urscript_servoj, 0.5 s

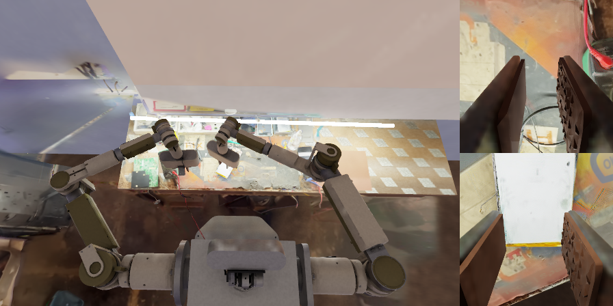R joints -13 108 -43 79 84 90, 461 73 81, 0 -1 -100, -49 -87 1, 33. L joints 6 51 -99 95 -87 -64, 414 248 143, 0 0 -100, -8 100 0, 17. Camera 39 23 1314, 36 2 -93, 2 -100 -1
servoj([-0.2246, 1.8819, -0.7443, 1.3738, 1.4660, 1.5753]) # right
rq_move(155) # right
servoj([0.1083, 0.8929, -1.7257, 1.6587, -1.5133, -1.1211]) # left
rq_move(204) # left

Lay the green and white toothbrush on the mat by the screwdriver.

servoj([-0.2260, 1.8666, -0.7595, 1.3723, 1.4532, 1.5538]) # right
rq_move(178) # right
